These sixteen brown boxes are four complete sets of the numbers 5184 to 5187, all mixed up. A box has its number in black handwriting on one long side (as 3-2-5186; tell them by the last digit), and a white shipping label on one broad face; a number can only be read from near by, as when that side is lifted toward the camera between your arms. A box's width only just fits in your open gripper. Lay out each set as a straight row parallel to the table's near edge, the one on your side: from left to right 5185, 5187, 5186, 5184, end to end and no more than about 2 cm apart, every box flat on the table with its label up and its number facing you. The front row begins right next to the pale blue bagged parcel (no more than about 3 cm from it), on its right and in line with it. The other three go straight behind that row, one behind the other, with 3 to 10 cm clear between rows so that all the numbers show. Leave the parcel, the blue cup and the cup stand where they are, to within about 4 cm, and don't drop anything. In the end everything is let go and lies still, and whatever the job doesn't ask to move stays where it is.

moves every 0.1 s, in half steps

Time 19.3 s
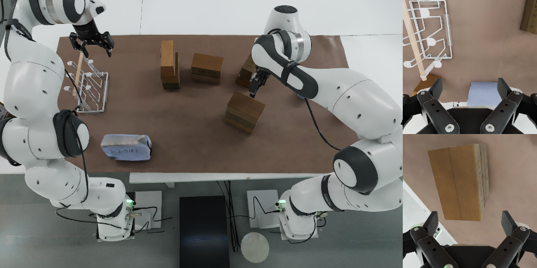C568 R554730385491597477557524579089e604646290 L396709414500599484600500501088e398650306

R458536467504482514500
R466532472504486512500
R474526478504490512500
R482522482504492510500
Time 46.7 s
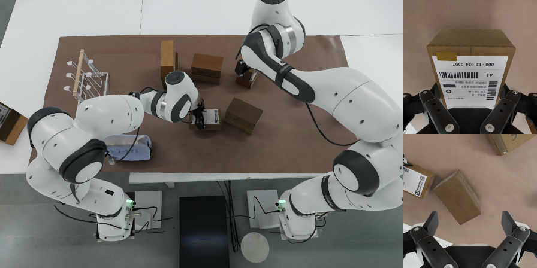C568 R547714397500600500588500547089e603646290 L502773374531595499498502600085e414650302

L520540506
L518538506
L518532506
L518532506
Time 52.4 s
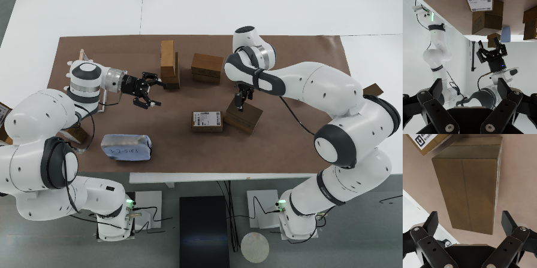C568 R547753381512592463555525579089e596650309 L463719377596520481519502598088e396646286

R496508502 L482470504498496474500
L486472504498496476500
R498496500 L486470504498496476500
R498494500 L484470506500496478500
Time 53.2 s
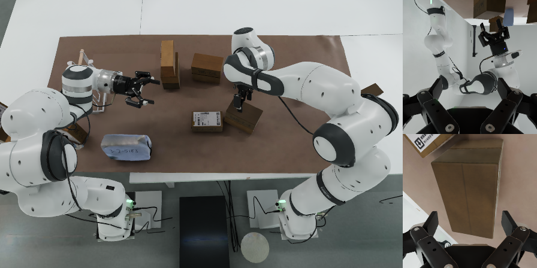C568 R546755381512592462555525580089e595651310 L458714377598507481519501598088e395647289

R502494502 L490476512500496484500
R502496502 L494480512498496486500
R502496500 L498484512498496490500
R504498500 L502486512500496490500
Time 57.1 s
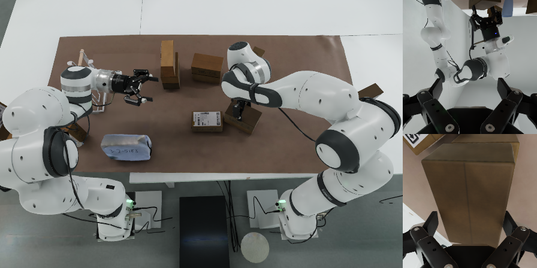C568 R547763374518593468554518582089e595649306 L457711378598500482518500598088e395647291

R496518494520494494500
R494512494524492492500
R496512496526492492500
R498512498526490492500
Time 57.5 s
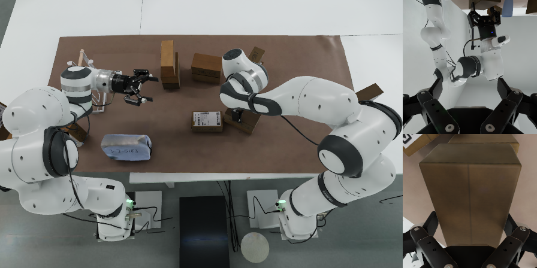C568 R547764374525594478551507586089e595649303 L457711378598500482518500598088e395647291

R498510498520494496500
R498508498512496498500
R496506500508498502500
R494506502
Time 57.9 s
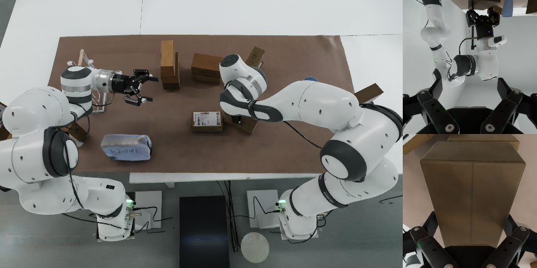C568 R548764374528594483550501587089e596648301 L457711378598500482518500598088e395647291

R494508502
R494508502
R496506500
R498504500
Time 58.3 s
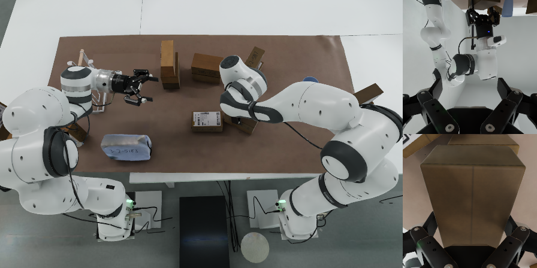C568 R547765374527595485549500587089e596648300 L457711378598500482518500598088e395647291

hold
hold
hold
hold
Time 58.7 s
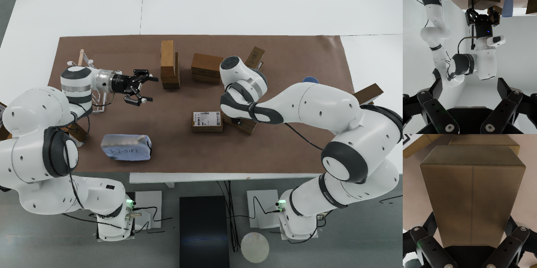C568 R547765374527595485549499587089e596648300 L457711378598500482518500598088e395647291

hold
hold
hold
hold
R498498500498500500460
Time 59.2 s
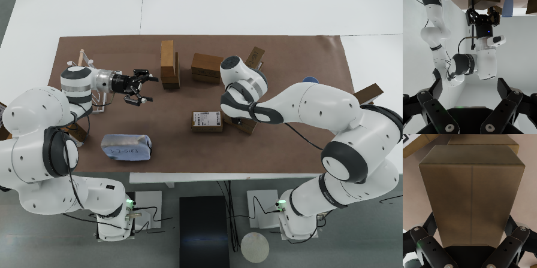C568 R547765374527595485550499587089e596648300 L457711378598500482518500598088e395647291

R498498500498500500460
R498490500498500500460
R500486498498500500460
R496472500498500502460
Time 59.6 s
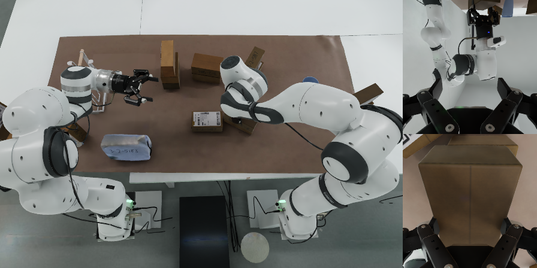C568 R547765374527595486549499587079e596648299 L457711378598500482518500598088e395647291

R494458500498500504460
R484444502500498512490
R476434504500498520490
R460432504502494532490
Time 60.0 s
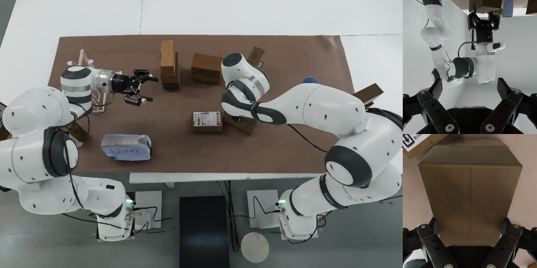C568 R545760376523597489549498587079e598647296 L457711378598500482518500598088e395647291

R450436507503494542490
R440444513507492550490
R438452513509492554490
R440458511511490556490
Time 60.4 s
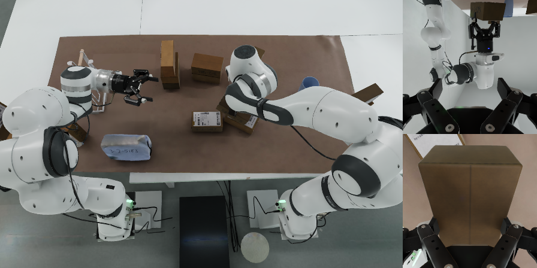C568 R537752379502600494546504588079e601646290 L457711378598500482518500598088e395647291

R440460509513490556490
R438458509515490556490
R436458507515490556490
R434456507515490556490
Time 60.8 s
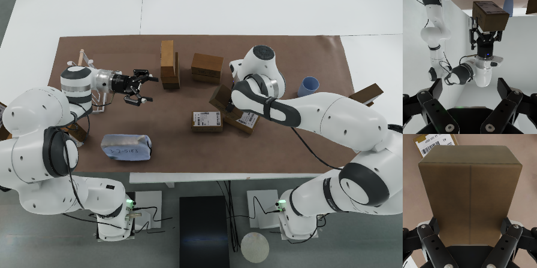C568 R528747382476597502541508591079e605646285 L457711378598500482518500598088e395647291

R434454507517490556490
R434454509517492556490
R436454511519492554490
R436452511519492554490 L510506508500496500500
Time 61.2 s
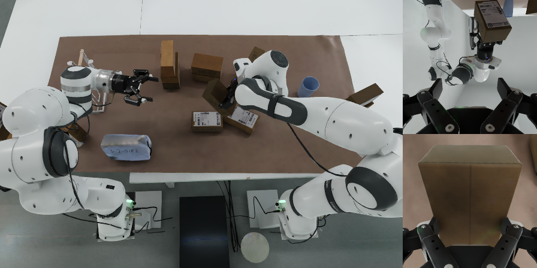C568 R519742385452587509535509593079e608646283 L457711378598500482518500598088e395647291

R436452511521492554490 L520512518500492500500
R436452511521494554490 L538522534500486500500
R436450513521494552490 L555528545500480498500
R436452513521494550490 L571534555500476494500
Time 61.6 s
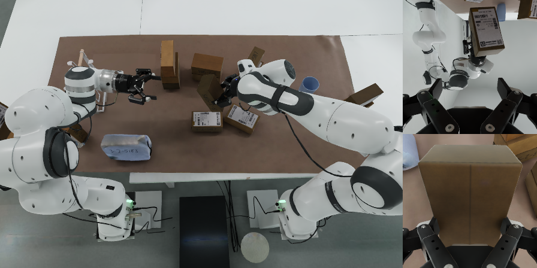C568 R510736387431571516530508595079e610646284 L461714383599503488512500599088e396647291

R436452517521496548490 L579540557500476494500
R450464517516496538490 L563534545500482494500
R446466521516498536490 L560534539502484494500
R442464525516498536490 L556532537502484494500
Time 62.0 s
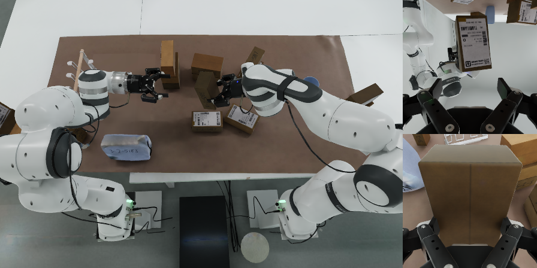C568 R505731387419555521528504596079e611646286 L470718388600503497503501600088e397647293

R444468527514498532490 L548526531504486494500
R442468529514498532490 L548522521504488494500
R442468531512498530490 L544518513504492494500
R444470531510498528490 L542514511502492494500
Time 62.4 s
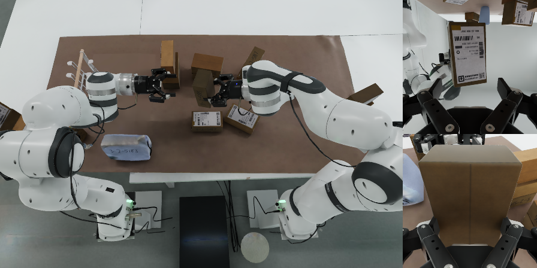C568 R501729388413543525528501596079e610646287 L476721390600502500500501600088e399647294

R452474529508498522490 L532512510502494496500
R456476527506498520490 L528510508502494496500
R460474524506498520490 L526508508504494496500
R460474524506498520490 L526506506504494494500
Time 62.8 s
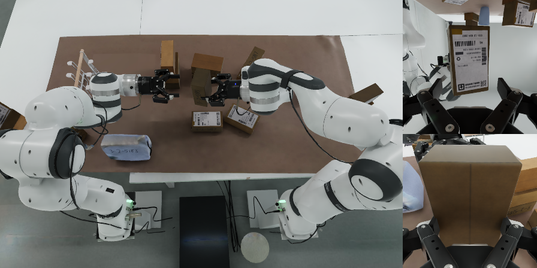C568 R498728389411538525527500596079e609646289 L479722390600502501499501600088e399647295

R462476524506500518490 L526506506504496494500
R466478524506500516490 L526504504502496494500
R468480524504500512490 L526506506502496496500
R470480522504500512490 L522506506502494496500
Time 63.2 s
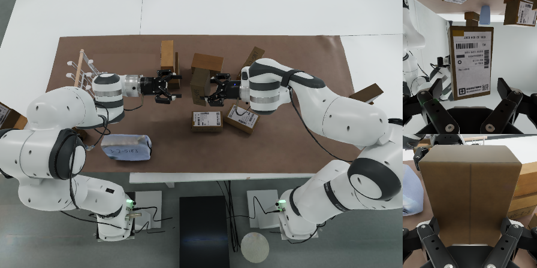C568 R497727389410535525527500596079e609646289 L482722389600502501499501600088e400647294

R470480522504500510490 L518506508502494496500
R472482522502500510490 L514504508502496494500
R476486520502500508490 L510504508502496494500
R482494516 L510502508502496494500
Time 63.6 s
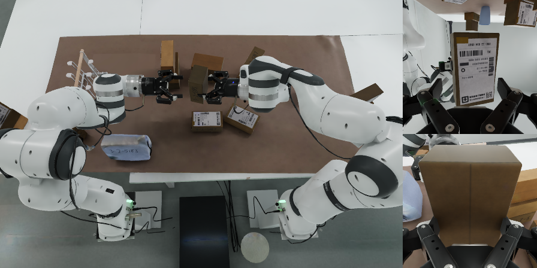C568 R495725391409531526527499596079e607646291 L483722389600502501499501600088e400647295

R490498510 L510502508502496494500
R496500502 L510504506502496496500
L506506506
R504496494 L502504504
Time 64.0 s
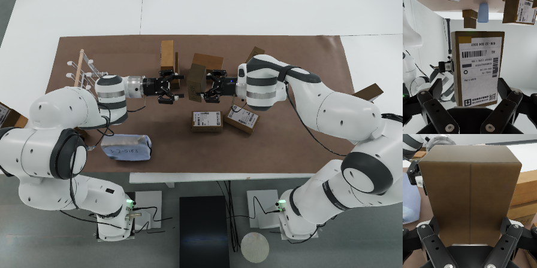C568 R493725392408531526527499596079e606646293 L484722390600500503497501600088e400647295

R504496494 L500502504
R504496494
R504496494
R504496494
R504496494
R504496494
R504496494
R504496494
R504496494
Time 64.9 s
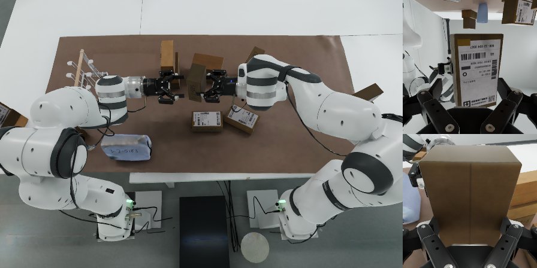C568 R493725392408531526527499596079e606646292 L484723390600500503497501600088e400647296

R504498494
R504502494
R504504496
R502504496
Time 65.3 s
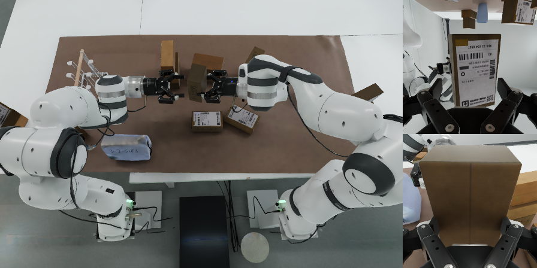C568 R494725392408531526527499596079e607646292 L484722390600500503497500600088e400647296

R502502498
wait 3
L496502502
L494502504500500496500
L506502500
L522502496
L534502492
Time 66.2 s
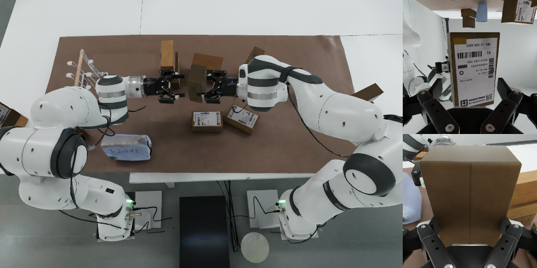C568 R494725391408531526527499596079e607646292 L485722390600499504496500600088e400647296

L540504490
L536506496
L530508502
L522508518
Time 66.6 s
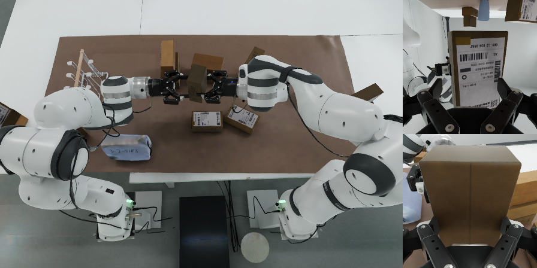C568 R494725391408531526527499596079e607646292 L489721389600499503497501600088e401647296

L518508530
L517508542
L519510546
L521512546
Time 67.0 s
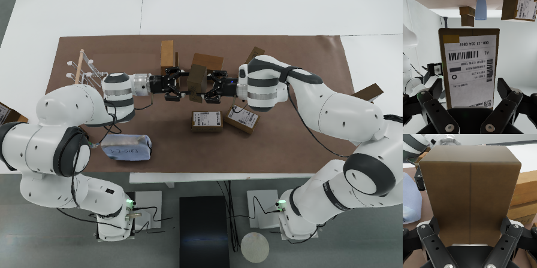C568 R494725391408531526527499596079e607646292 L491721393600499504496500600088e402648298

L521512542498504500500
L520512532498510500500
R496498498 L518512528498516500500
R490498492 L518510520498526500500
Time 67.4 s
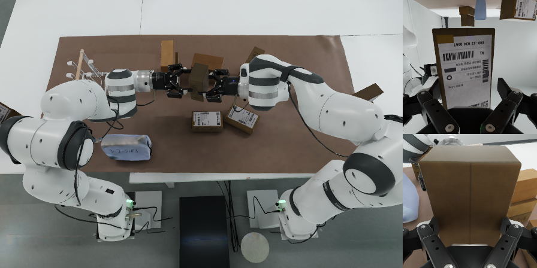C568 R495725393409531527528499596079e607646292 L493721396600499500500499600088e403649303

R486498488 L518510514496532500500
R486498488 L516512510496534500500
R486498490 L514512508496532500500
R486500488 L512512504496528500500
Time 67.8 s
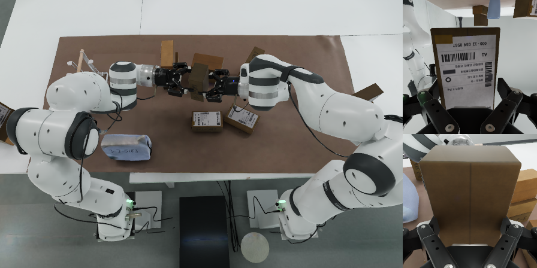C568 R495725393409531527528499596079e607646292 L496721395599498486514498599088e405651310

R486500488 L508512500496522500500
R486498488 L506512496496520500500
R488498490 L504512496496516502500
R490498492 L500512494496512502500
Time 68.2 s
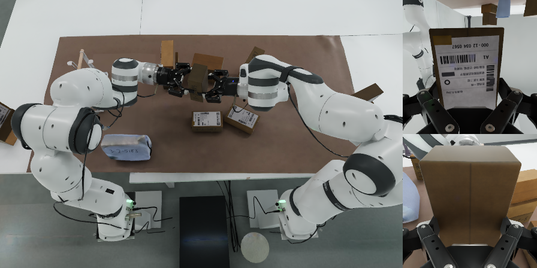C568 R495725392409531527528499596079e607646291 L497721393598498479521498598088e405653313

R492498494 L498510494496510502500
R494498496 L496510492496510502500
R496498498 L496510496496508502500
L496510498496508502500
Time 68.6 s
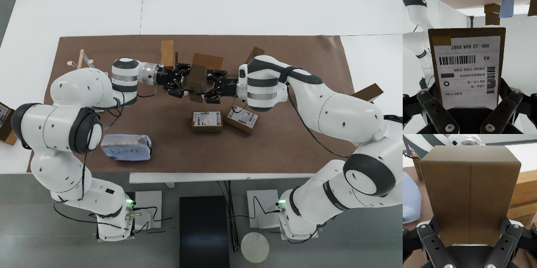C568 R494725391409531526527499596079e607646291 L497721392597498477523498597088e405653314

L496510502496506502500
L496510502496506502500
L496510502496506502500
L496510502496506502500
R500500504 L496510504496506502500
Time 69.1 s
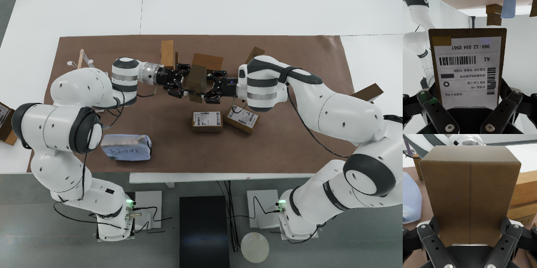C568 R493725391408531526527499596079e607646291 L497721391597498475525499597088e405653314

R502500504 L496510506
R502500506 L496510506
R502500506 L496508508
R502500504 L496508506
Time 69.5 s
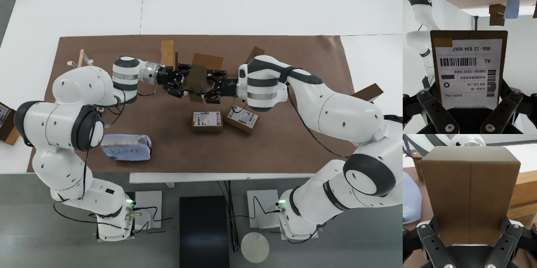C568 R494725391408531526527499596079e607646291 L497722391596498473527501596088e406654316

L496506506
L494504504
L494504504
L494504504
L496504504
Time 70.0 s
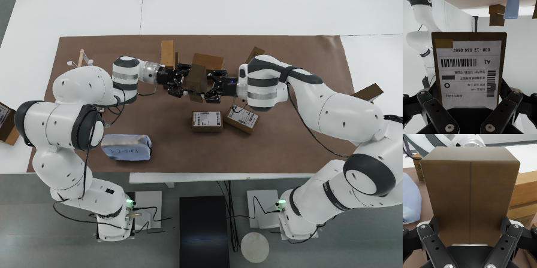C568 R494724392408531526527499596079e607646292 L496722391596498473527501596088e406654316

L498504502
hold
R500504500
R500504500
R500504500 L502502500502498500460
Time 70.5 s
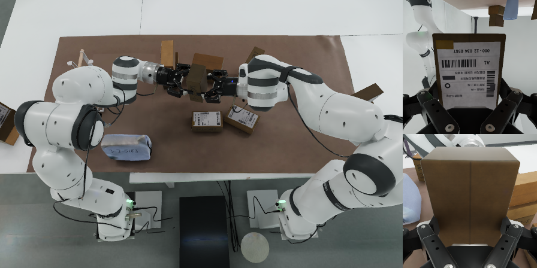C568 R494724392408530526527499596079e607646292 L496722392596498473527501596088e406654316

R500504500 L502500500502498500460
R500504500 L504500500502498500460
R498504498 L504500500502498500460
R498504498 L504500500502498500460
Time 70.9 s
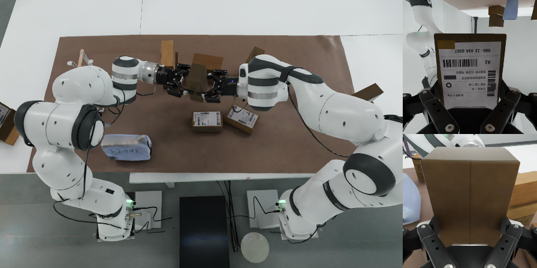C568 R494724392408530526527499596079e607646292 L496722392596498473527501596085e406654316

R498504498 L504500500502498500460
R498504498 L504500500
R498504498 L504500500
R498504498 L504500500
R498504498 L504500500
R498504498500498500514 L504500500
R500504498500498500510 L504500500
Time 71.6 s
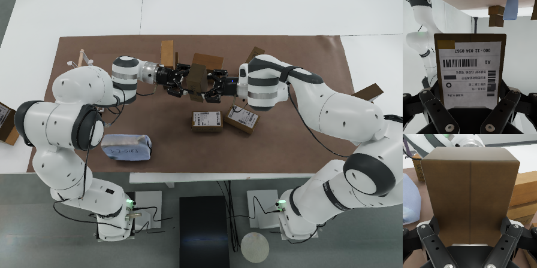C568 R494724392408530526527499596080e607646292 L496722392596498473527501596085e406654316

R506502496500498500510 L504500500
R516500494500500500507
R534496494498500498500 L494496498
R550492491 L486496498
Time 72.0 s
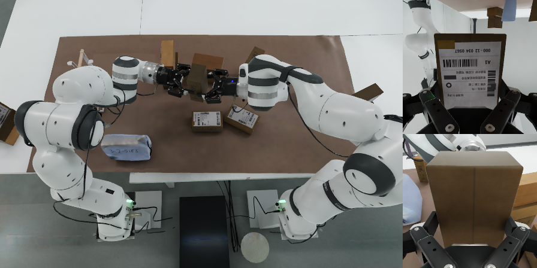C568 R494724392408530525526500597089e607646291 L496723392597499474526500597085e406654316

R568490493492502494500 L474500494500500504490
R584488493486506492500 L464504488500500510490
R590492503476510490500 L456512477502500520490
R594496515470514488500 L451512459502502528490
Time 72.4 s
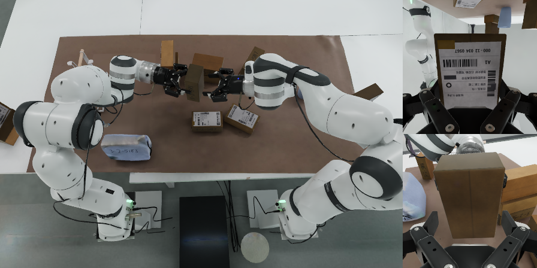C568 R500723392409534523527507596089e611646289 L492727394597506475525500597085e405653315

R590504533464518482500 L455512437502502540490
R587512547460522480500 L459512418501502548490
R581516557458526477500 L463512406501500552490
R577516565458530477500 L467514398503500554490
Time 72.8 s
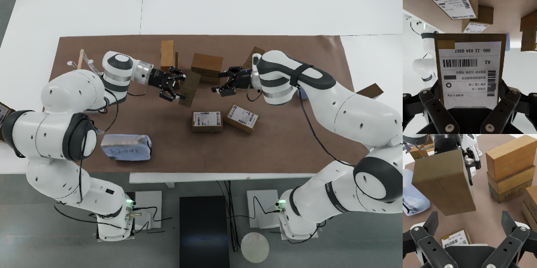C568 R510725395414547520534525591089e613646287 L486733389593529476524503597085e403650306

R573512573458532477500 L469518394503498554490
R571514579458534477500 L469524396503498556490
R569518583460534474500 L467528398503496556490
R565522585460534474500 L465532400505496556490
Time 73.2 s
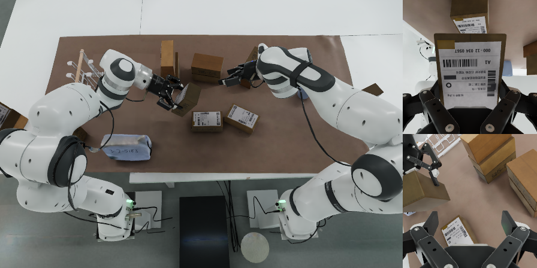C568 R519725402423560519550539578089e612646288 L482738379581554478522507597085e401647291

R563524585460534474500 L463534400505496556490
R561526587462536474500 L461536402505494556490
R559524587464538474500 L459536402507494556490
R559522587464538474500 L457538405507492558490
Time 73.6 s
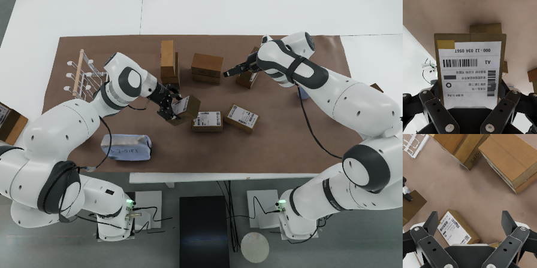C568 R527729410433573516566547559089e608646292 L478743369563575482518509598085e400647278

R559520585466540474500 L455540407509492558490
R561520587468540474500 L451540411509490558490
R561518587470542472500 L447542413511490558490
R561518587470542472500 L443544417511488560490
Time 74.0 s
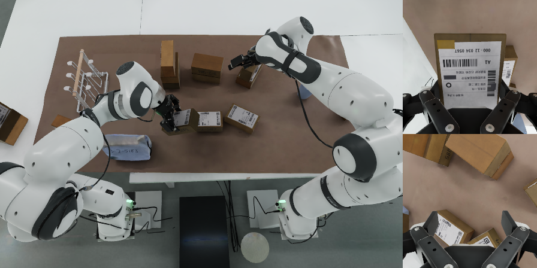C568 R535731418446583513580547536089e605647299 L476749359541590486513509599085e401648266

R559516587472542472500 L439546421513488560490
R559516589474544472500 L435548425515486560490
R561516589476544472500 L433548431517486558490
R561518589478544470500 L433548435517486556490
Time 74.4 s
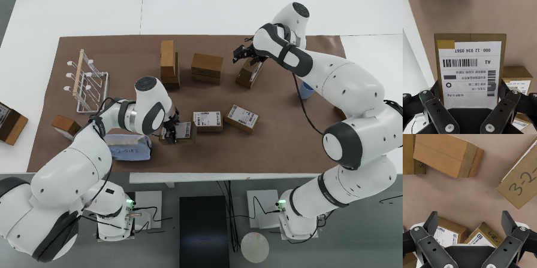C568 R542734425459591509591540512089e601649307 L472755349517598493508506600085e402651257

R563516589480546470500 L433546447515488550490
R565516591482546470500 L435542455513490544490
R565516591484548468500 L440534469508490534490
R567514591486548468500 L444528479506492526490
